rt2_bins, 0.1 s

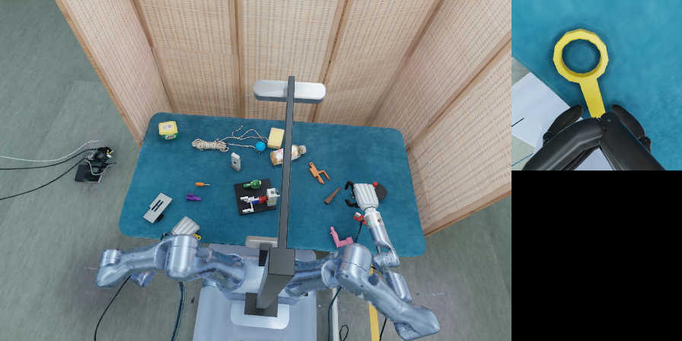R 355 -320 196, 21 70 -68, 92 9 37, 38, tips -33 97 115, -52 126 135, -52 87 95, -55 85 65, -70 83 53. L 186 323 8, -7 -24 -97, 82 -56 8, 33, tips 22 98 118, 45 121 139, 38 76 82, 48 74 63, 62 70 51. Camera -155 32 1297, 47 2 -88, 8 -100 2

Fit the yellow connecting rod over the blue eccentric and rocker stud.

0 128 128 128 128 128 128 136 128 128 128 128 128 128 128 128 128 128 128 128 128 128 128 128 127 130 128 127 127 174 128 128 128 128 128 128 128 128 128 128 128 128 128 128 128
